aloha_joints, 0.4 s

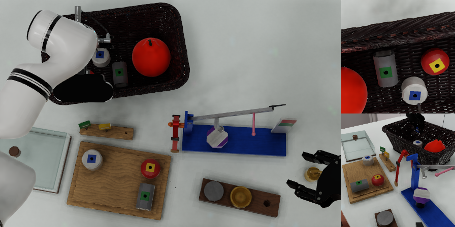R joints 75 92 -93 112 110 107 168, 249 -188 172, 39 66 -64, 86 -52 0, 51. L joints -57 -106 -81 -46 -31 65 -25, 526 201 97, 40 0 -92, 0 100 0, 23. Camera 93 41 1025, 29 0 -96, 1 -100 0
[-0.987, -1.854, -1.418, -0.811, -0.547, 1.138, -0.437, 0.37, 1.310, 1.605, -1.632, 1.949, 1.927, 1.867, 2.931, 0.82]

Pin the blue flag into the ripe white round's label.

[-1.006, -1.875, -1.417, -0.732, -0.547, 1.080, -0.416, 0.00, 1.310, 1.605, -1.632, 1.949, 1.927, 1.867, 2.931, 0.83]
